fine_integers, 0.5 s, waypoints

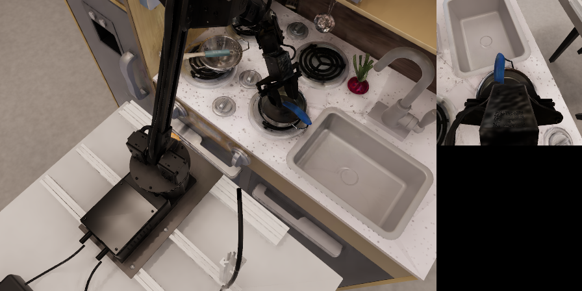R 277 -63 58, -19 -60 -78, -95 31 0, 31. Camera -101 -211 660, 32 27 -91, 65 -76 0
27701,-6260,5806,14956,-20508,5298,3073

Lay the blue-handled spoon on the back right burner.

29542,-6292,5923,13826,-20279,5713,3192
